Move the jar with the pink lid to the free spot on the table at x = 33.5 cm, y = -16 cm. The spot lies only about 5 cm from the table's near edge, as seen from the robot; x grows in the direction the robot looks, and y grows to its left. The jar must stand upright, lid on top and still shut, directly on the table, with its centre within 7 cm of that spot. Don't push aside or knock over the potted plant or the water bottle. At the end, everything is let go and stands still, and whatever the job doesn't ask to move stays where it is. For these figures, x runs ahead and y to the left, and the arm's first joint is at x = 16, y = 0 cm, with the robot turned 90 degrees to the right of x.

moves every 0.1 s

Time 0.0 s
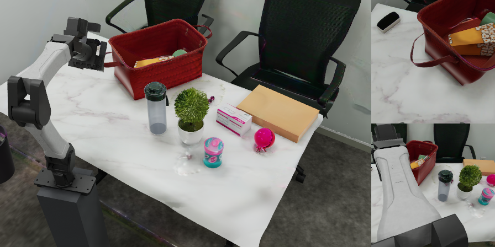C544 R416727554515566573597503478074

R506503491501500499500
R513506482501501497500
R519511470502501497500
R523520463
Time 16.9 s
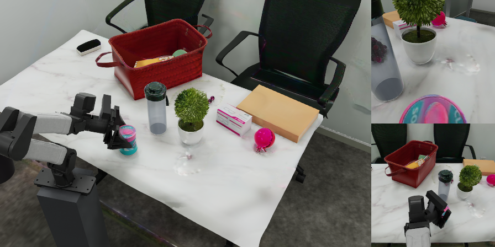C544 R453767506594534511510503401064

R497514490496503500490
R496513490496503500490
R496513490495503500490
R496513490495502500490
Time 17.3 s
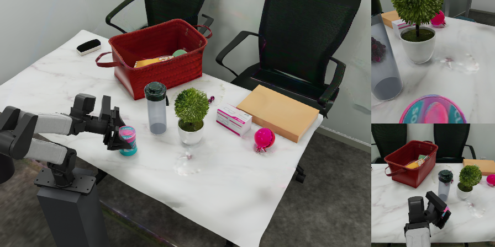C544 R453769505594534510509502400064

R497510491496502500490
R499505495
hold
R500501499500500500514
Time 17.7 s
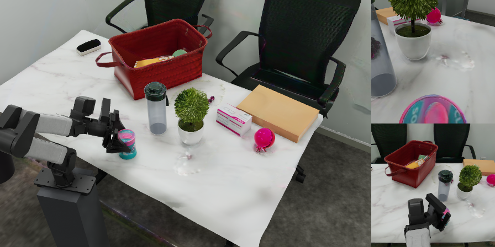C544 R453770503594534507508500400064

R499501500500500501511
R499501500500500501510
hold
hold
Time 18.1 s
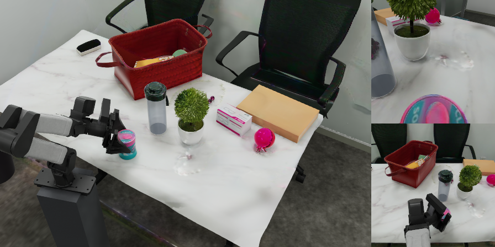C544 R453771503594533506507500400074

hold
hold
hold
R497498504
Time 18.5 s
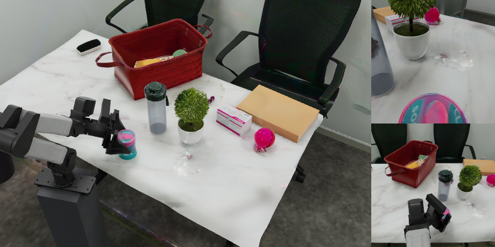C544 R452771503594534506507499400074

R494496505
R492492506
R492486508504501498500
R490480508506502496500
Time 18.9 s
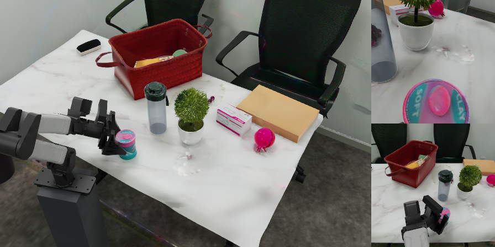C544 R448773502592538508511493401074

R489479506507503496500
R486466504508504496500
R484453504509505496500
R489435508514505495500
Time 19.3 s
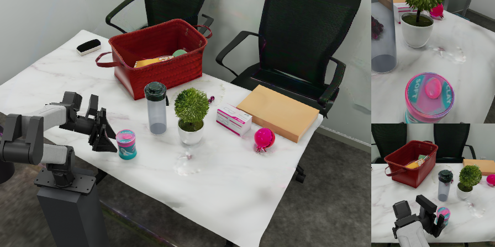C544 R441765499592538506513484402074

R494425511519506495500
R498445511518505496500
R501470512516504497500
R501490507509503498500
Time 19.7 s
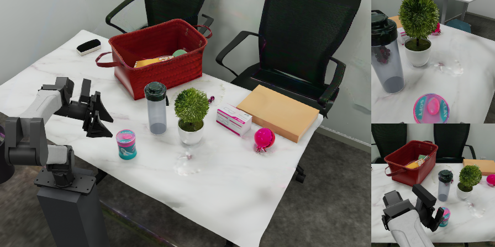C544 R439750502593535507509497400074

R501494503504502499500
R501494503503501499500
R502493504503501499500
R502494503
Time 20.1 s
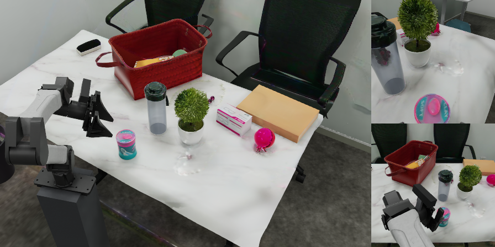C544 R440749502594534507508499400074

R501495502
R501497502
hold
hold
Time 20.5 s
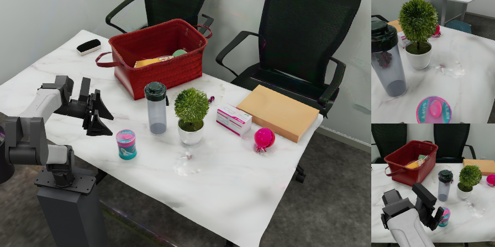C544 R440748503594534507508500400074

hold
hold
hold
hold
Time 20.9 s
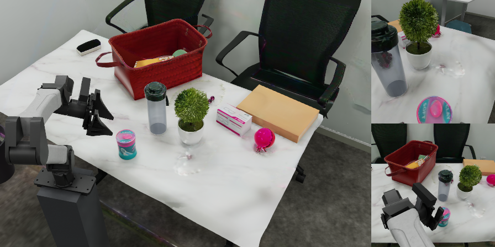C544 R440748503594534508508500400074

hold
hold
hold
hold
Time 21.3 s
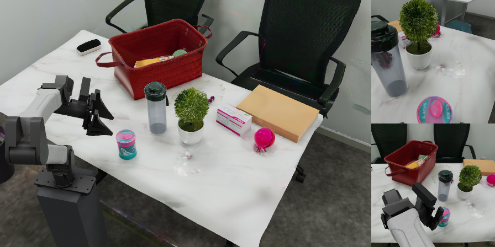C544 R440748503594534508508500400074

hold
hold
hold
hold
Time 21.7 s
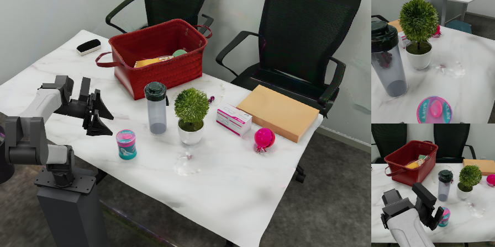C544 R440748503594534508508500400074

done
